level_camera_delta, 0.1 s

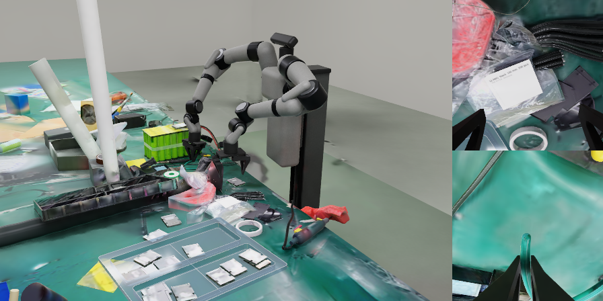R -157 769 1987, -10 99 -10, 77 1 -64, 9. L 20 689 1628, 3 100 2, 94 -3 33, 89. Camera 828, 0 34 94, 100 0 0

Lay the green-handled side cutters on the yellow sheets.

R461476504497531510491 L498499499
